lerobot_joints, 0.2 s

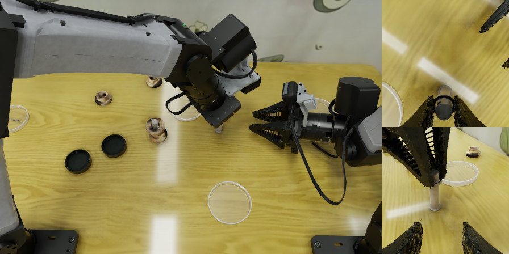R joints 6 108 17 59 -66 -26, 260 -130 47, 25 94 -23, 96 -27 -6, 36. L joints -54 112 80 -36 0 0, 268 -53 60, 22 -31 -93, -81 -58 0, 20. Camera -86 1 564, 54 2 -84, 2 -100 0
{"right_j1.pos": 5.8, "right_j2.pos": 107.7, "right_j3.pos": 16.7, "right_j4.pos": 58.5, "right_j5.pos": -66.0, "right_j6.pos": -26.3, "right_grip.pos": 39, "left_j1.pos": -53.8, "left_j2.pos": 112.1, "left_j3.pos": 80.3, "left_j4.pos": -35.5, "left_j5.pos": 0.0, "left_j6.pos": 0.3, "left_grip.pos": 22}

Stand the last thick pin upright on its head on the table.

{"right_j1.pos": 3.3, "right_j2.pos": 102.2, "right_j3.pos": 17.4, "right_j4.pos": 48.0, "right_j5.pos": -73.2, "right_j6.pos": -34.7, "right_grip.pos": 39, "left_j1.pos": -53.6, "left_j2.pos": 113.0, "left_j3.pos": 77.3, "left_j4.pos": -32.0, "left_j5.pos": 0.3, "left_j6.pos": 0.5, "left_grip.pos": 0}
